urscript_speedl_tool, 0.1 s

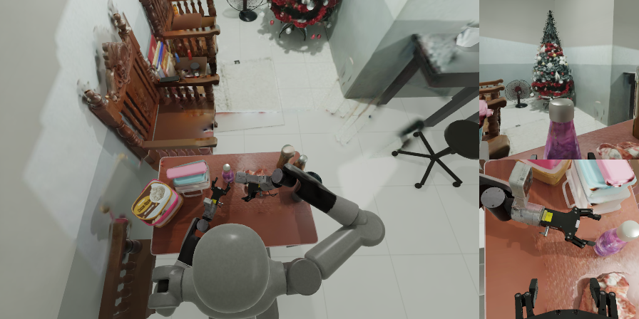R 7 1010 287, -60 80 4, 8 0 100, 69. L -118 1158 379, 35 0 94, 94 0 -35, 67. Camera 1291, -2 91 41, 100 2 0

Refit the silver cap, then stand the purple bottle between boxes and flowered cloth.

speedl(in_tool([0.000, 0.000, 0.000, 0.00, 0.00, 0.00]), a=5) # right
rq_move(0) # right
speedl(in_tool([0.008, 0.002, -0.019, 0.00, 0.00, 0.00]), a=5) # left
rq_move(1) # left
